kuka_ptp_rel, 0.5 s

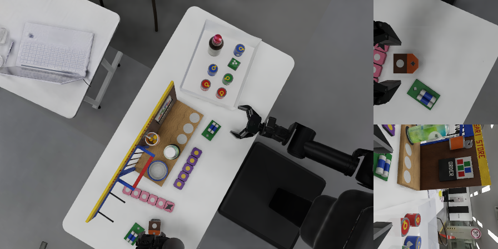R joints 25 -2 2 -92 -6 -17 10, 413 -203 74, 98 17 -12, 16 -98 -8, 107. L joints -33 44 -40 -87 142 -52 90, 472 375 104, 1 0 -100, 90 44 1, 64. Camera 523 4 1151, 4 -8 -100, -88 -48 0

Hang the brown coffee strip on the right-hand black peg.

L: PTP_REL {A1 0.72, A2 -1.13, A3 0.13, A4 2.57, A5 0.85, A6 1.66, A7 -2.91}
L: GRIP(63.3)
